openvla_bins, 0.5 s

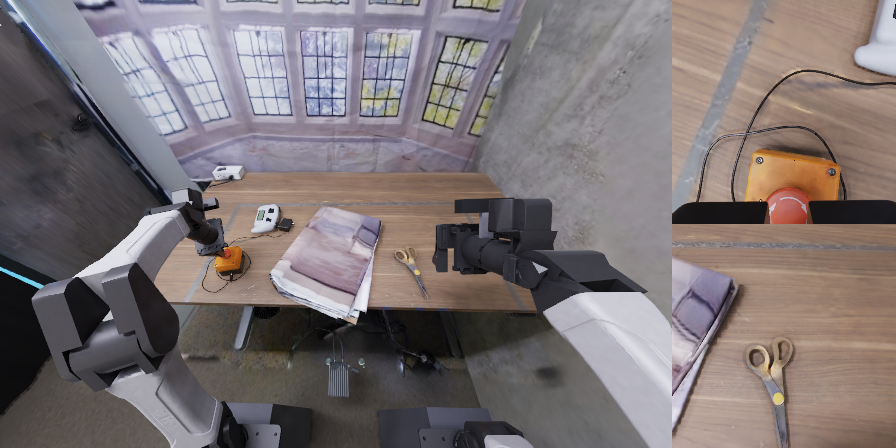R 275 88 488, 2 -6 100, 100 -3 -3, 74. L -365 100 659, -13 30 95, 94 -26 21, 0. Camera 640, -2 -68 -73

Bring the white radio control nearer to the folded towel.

128 128 128 128 128 128 254 131 86 92 164 120 137 0
